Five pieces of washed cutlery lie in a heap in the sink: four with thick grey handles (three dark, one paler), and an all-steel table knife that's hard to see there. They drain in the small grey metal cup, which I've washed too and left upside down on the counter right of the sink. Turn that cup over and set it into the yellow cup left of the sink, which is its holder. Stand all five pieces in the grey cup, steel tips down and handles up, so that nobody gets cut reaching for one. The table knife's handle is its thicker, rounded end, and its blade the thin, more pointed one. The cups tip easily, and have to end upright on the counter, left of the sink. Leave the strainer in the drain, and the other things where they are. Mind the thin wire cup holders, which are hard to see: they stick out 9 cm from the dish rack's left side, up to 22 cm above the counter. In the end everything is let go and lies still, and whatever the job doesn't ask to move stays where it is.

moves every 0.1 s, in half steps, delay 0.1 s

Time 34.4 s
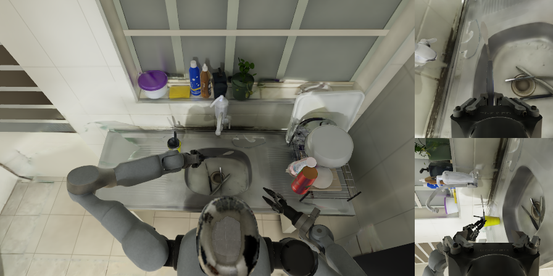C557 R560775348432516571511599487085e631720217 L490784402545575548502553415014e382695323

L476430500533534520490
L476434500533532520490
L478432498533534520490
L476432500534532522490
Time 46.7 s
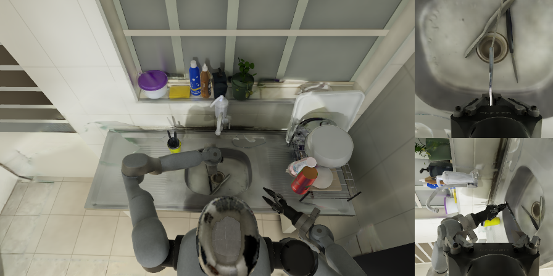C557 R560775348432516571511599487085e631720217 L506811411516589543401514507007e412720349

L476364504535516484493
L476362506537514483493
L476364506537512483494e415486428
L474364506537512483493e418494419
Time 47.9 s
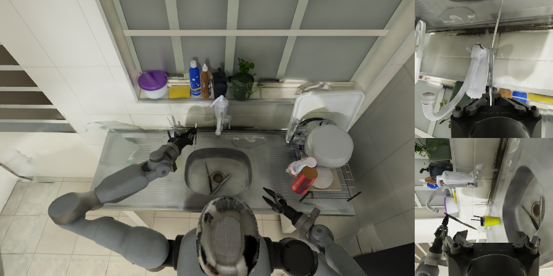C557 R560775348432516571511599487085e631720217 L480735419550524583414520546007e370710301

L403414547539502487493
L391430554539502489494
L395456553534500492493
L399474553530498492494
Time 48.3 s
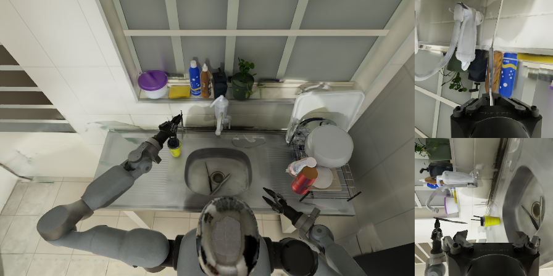C557 R560775348432516571511599487085e631720217 L460720428553496584417514553007e367710291

L432484537520500495493
L454492527512498497493
L483486511508500497494
L494494506
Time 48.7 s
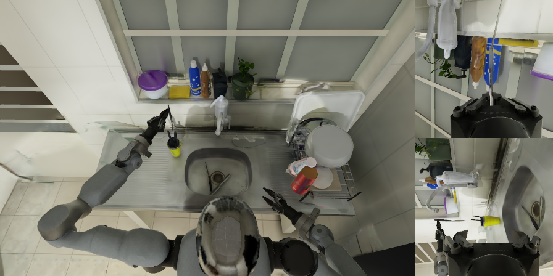C557 R560775348432516571511599487085e631720217 L450719433553486584417511554007e367710291

L502490502
L502490502
L504490502
L504490502
L500490500
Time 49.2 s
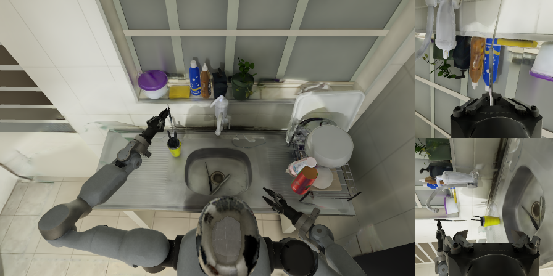C557 R560775348432516571511599487085e631720217 L450719433553486584417511555007e367710292

L500492500
L500492500
L500496500
hold
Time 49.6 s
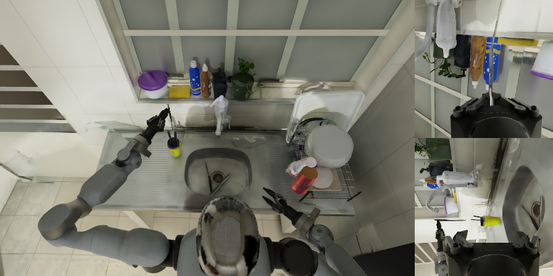C557 R560775348432516571511599487085e631720217 L450718433553485583417511555007e367710292

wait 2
L498512498500496500494
L496526494500494500494
L501566492496490502494
L502592494494484504494
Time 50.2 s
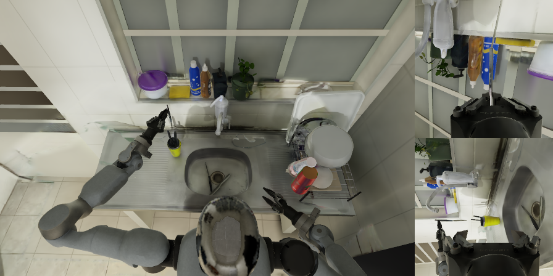C557 R560775348432516571511599487085e631720217 L448723433548485587414510549007e368711293

L514608497494484504494
L518610501494484502494
L514612499494490502494
L506610498e514548527
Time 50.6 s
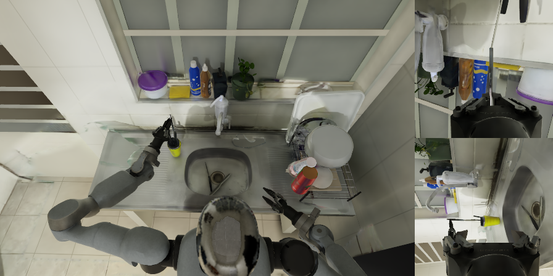C557 R560775348432516571511599487085e631720217 L451743433539488591409509540007e370716299

L496608502e515554519
L494602502
L496584502
L498574500
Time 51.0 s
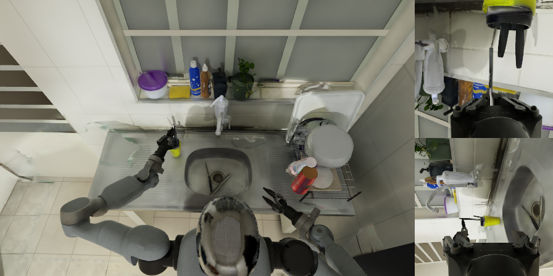C557 R560775348432516571511599487085e631720217 L451762433538489592409509539007e373725303

L498562498e512552493
L498552498e511554487
L496538500
L498526500
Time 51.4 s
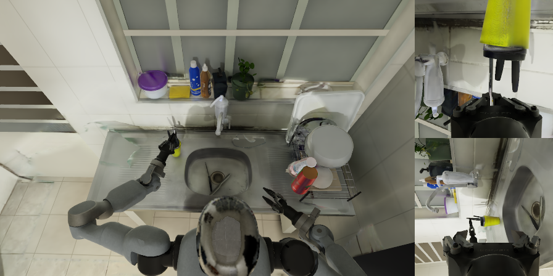C557 R560775348432516571511599487085e631720217 L451772433538489592408509539007e375733303

L500512500500500500534
L500508498500500500534e502514494
L502506498500500500526e502512494
L502508498500500500508
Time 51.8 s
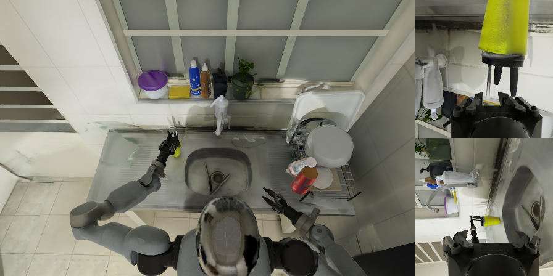C557 R560775348432516571511599487085e631720217 L451773433538489592408509539038e375735303

L502506498
L500506498
L500504498
hold
hold
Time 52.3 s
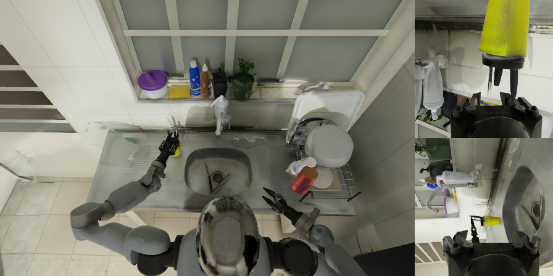C557 R560775348432516571511599487085e631720217 L451774433538489592408509539039e375735302

hold
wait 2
L493494484
L488486469
L475474432492500505500
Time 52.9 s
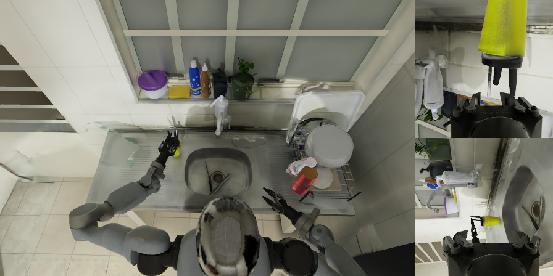C557 R560775348432516571511599487085e631720217 L449773430538489592408509538039e373730298

L469462400485502509500
L511482391475506518500
L561512394465508522500
L605534425463510523491
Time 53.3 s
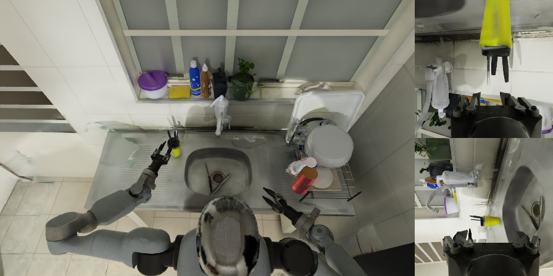C557 R560775348432516571511599487085e631720217 L448772410539512592408503538039e368718289

L623546457465508522491
L632550473467510520494
L629552475465510520500e530592556
L621552480465510522500e545606569
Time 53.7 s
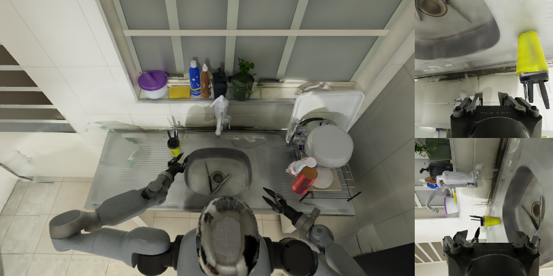C557 R560775348432516571511599487085e631720217 L472786403538543582410496544031e371726295

L621556478465512522500
L613564482467512522500
L607570489467510522500
L598588491463512523500
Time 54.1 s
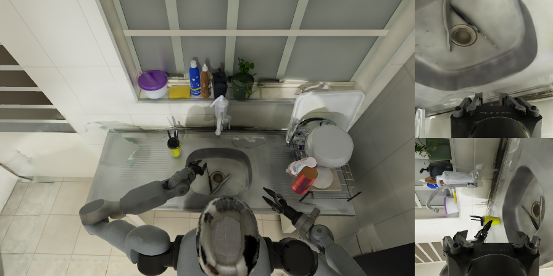C557 R560775348432516571511599487085e631720217 L495801398534570563415494552031e386744314

L590592498463512523500
L574604503463510523500e603504605
L574608503463512523500e603454621
L551600513469510522500
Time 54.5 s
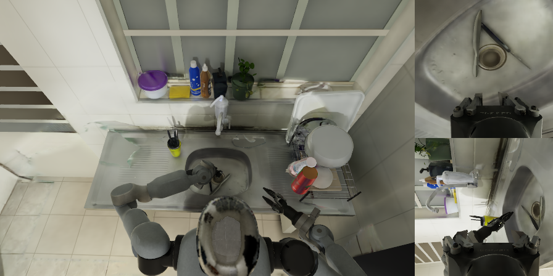C557 R560775348432516571511599487085e631720217 L515822395527589537422498562031e408749335

L543590515473510520500
L523566510481506515500e573440565
L509536517491502511500e551454541
L499518510494500504500
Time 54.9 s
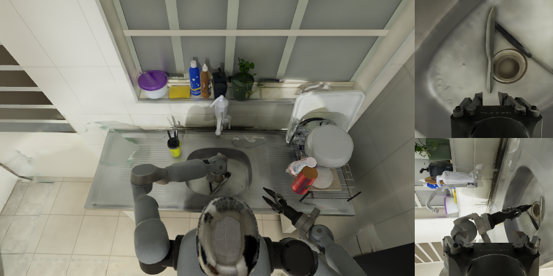C557 R560775348432516571511599487085e631720217 L522835396519596522425500566031e423739349

L498506504
hold
hold
hold
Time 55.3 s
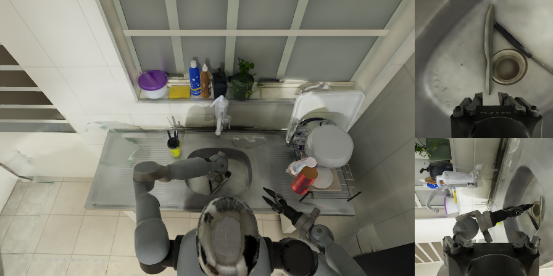C557 R560775348432516571511599487085e631720217 L522836397519596521425500566031e426738351

L504514504
L508530505
L511546507e529490514
L511556507e535484518
L505542514
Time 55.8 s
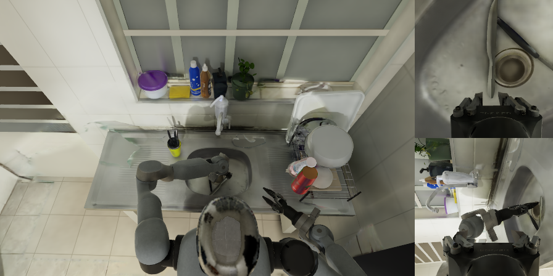C557 R560775348432516571511599487085e631720217 L525844398520596521425501567031e430737352

L503532512
L502522506e521480513
L502516500e521470515
L498504506502502502469
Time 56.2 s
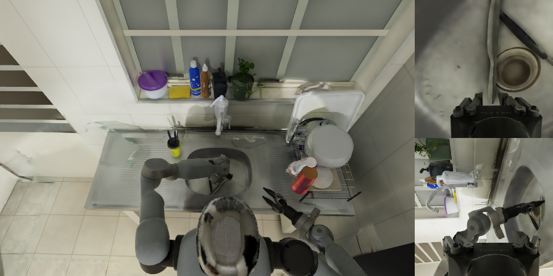C557 R560775348432516571511599487085e631720217 L525849399519596521425500566031e434735354

L500504500502502500469
L500502500500502500481
L500502498500500500484
L500502500500500500484
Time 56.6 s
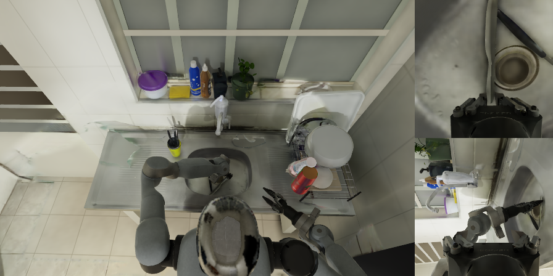C557 R560775348432516571511599487085e631720217 L525849400519596522426500567017e435733355

L502502496500500500484
L500500496
L502500496
L500500498
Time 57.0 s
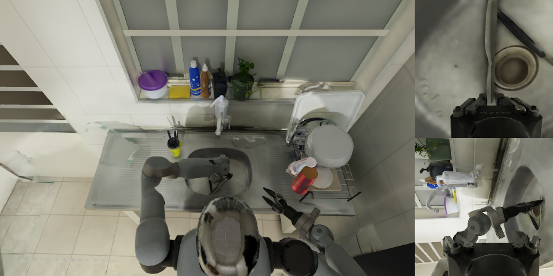C557 R560775348432516571511599487085e631720217 L525849400519596522426500567017e435733355

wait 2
L500490502
L502480502
L507448510e503452514
L511424513e503430520
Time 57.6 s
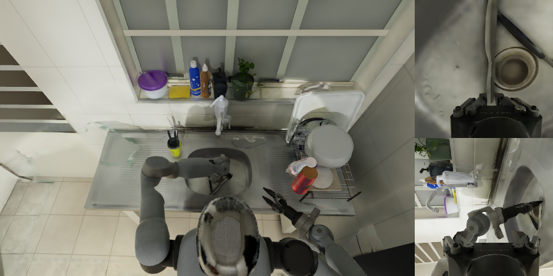C557 R560775348432516571511599487085e631720217 L525845399519596520425501566017e433730355

L509394521512500495490
L507382516519498491490
L493374511527494482490
L484370507531494478490
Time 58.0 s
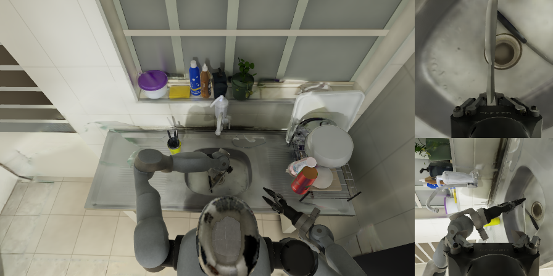C557 R560775348432516571511599487085e631720217 L525822404525591534422497563017e425718355

L464376500533494480490e403458463
L460374501535496480490e403464455
L454380497533496480490
L452382499533494480490
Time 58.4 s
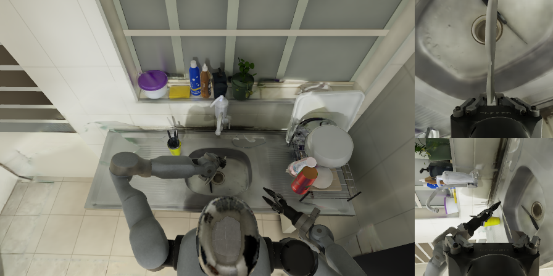C557 R560775348432516571511599487085e631720217 L514798407534575557418494557017e405711346

L454378503533494480490
L452378503533494478490
L452378505533492478490e427504425
L452380503533492480490e435510424
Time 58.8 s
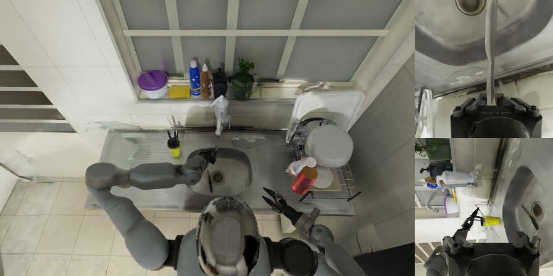C557 R560775348432516571511599487085e631720217 L503773409539553575414494550017e388709332

L450382503533492480490
L448382506533492480490
L442386508533494480490
L437386512535494480490
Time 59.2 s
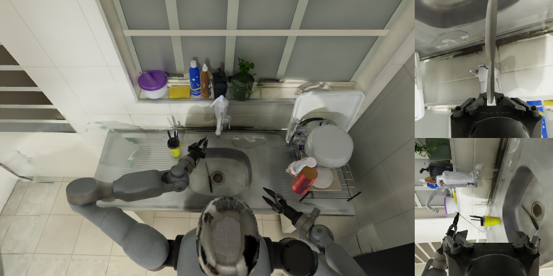C557 R560775348432516571511599487085e631720217 L491749411541527587410496543017e377710316

L421398519535490480490
L415408524533490480490e469510424
L402428531533490482490e475510428
L390436538533490482490
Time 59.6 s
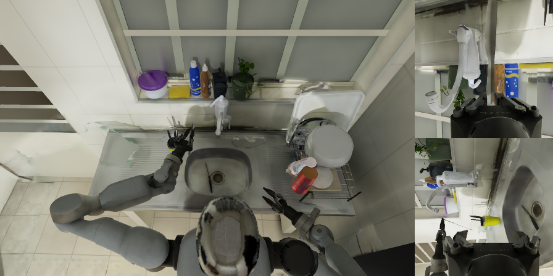C557 R560775348432516571511599487085e631720217 L474729415537497593407500537016e370710302

L381458544531490482490
L377464547533490482490
L385486546529488484490
L397494543525490486490
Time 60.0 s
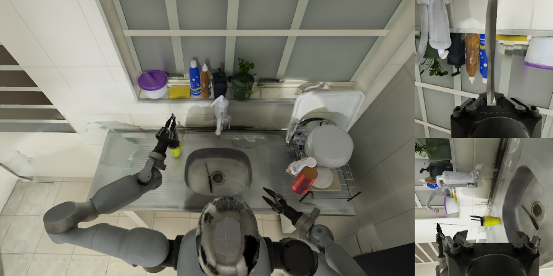C557 R560775348432516571511599487085e631720217 L450720424528471591405506531016e368713295

L432502531515494491490e503572482
L441494522514494493490e504576474
L459496513510496495490e503548482
L478498506
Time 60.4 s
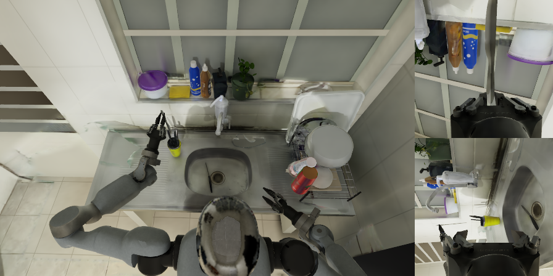C557 R560775348432516571511599487085e631720217 L441721428524462589405508529016e369722293

L496494502
L500494500
L500496500
L500496500
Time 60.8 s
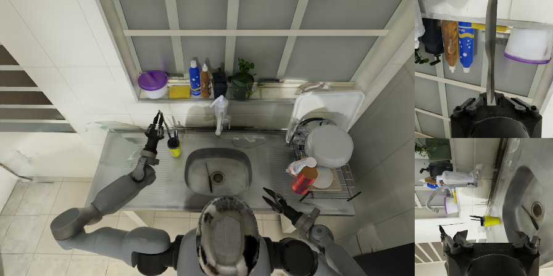C557 R560775348432516571511599487085e631720217 L440721428524462589405509529016e369724292

L500494502
L500496500
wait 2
L512510499500500504490
L522522498500502506490
L534558500499506510490
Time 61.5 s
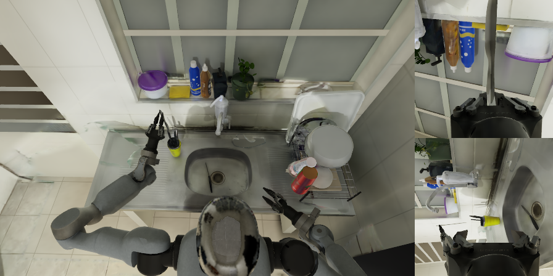C557 R560775348432516571511599487085e631720217 L443721428526461588405506530016e370726293

L542588499497508514490
L538606499495510516490e516556501
L530608500497510518490e518562495
L506608504499504510490
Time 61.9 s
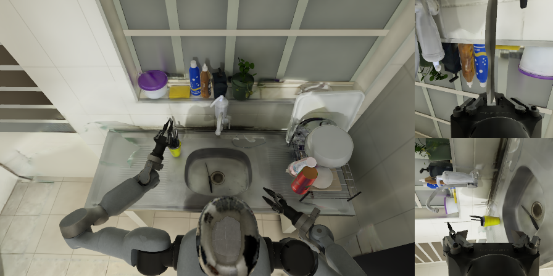C557 R560775348432516571511599487085e631720217 L452740427537466586408494538016e373736293

L498606504
L492606505
L490600503
L486584503
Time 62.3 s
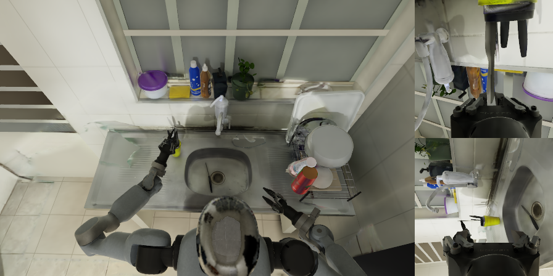C557 R560775348432516571511599487085e631720217 L453760427539466586408493539016e381754289

L488570503
L490556503
L492552503
L494538500
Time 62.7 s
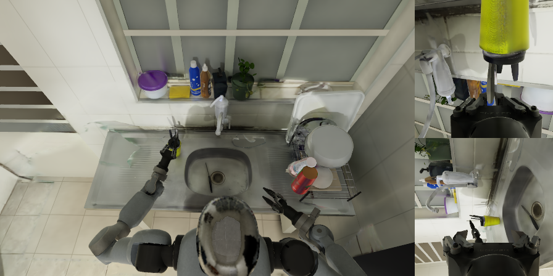C557 R560775348432516571511599487085e631720217 L453772427538466586408493539016e390767284

L494526500
L498510500500498502524
L500506500498500500524e511512489
L500502500498500500520e507508491
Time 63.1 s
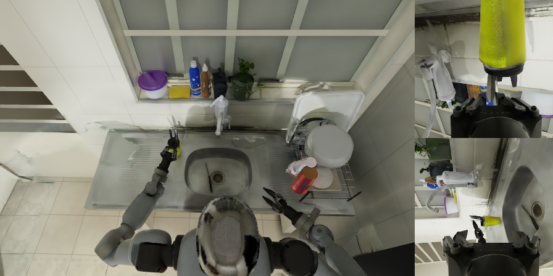C557 R560775348432516571511599487085e631720217 L452775427538467586408493538034e394771282

L498500498500500498506
hold
hold
hold
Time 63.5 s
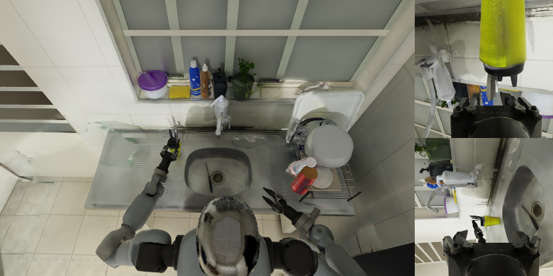C557 R560775348432516571511599487085e631720217 L452775427538466586408493538039e394771280

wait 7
L493494484
L486488469
L474472440492500501500e471472424
L466460416482500501500e451444395
